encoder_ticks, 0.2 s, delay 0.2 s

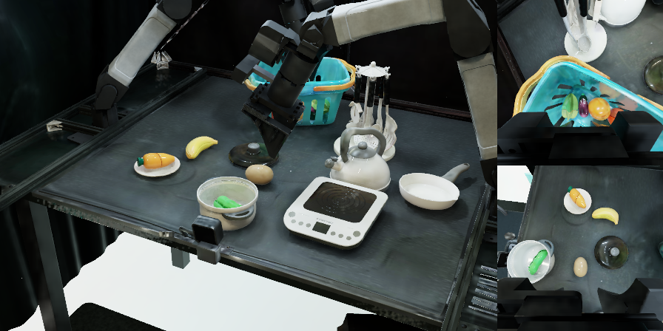R joints 3 111 94 -47 1 4, -79 -34 98, -6 43 -90, 99 11 -1, 70. L joints 43 131 125 -67 16 63, 267 43 100, -8 -39 -92, -86 49 -14, 38. Camera -1070 -435 656, 79 37 -49, 42 -91 -1
2077,3315,3117,1516,2063,2092,70,2540,3535,3472,1285,2235,2762,38

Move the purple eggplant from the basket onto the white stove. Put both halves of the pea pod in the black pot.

2085,3337,3095,1525,2076,2110,70,2544,3563,3453,1294,2240,2765,38
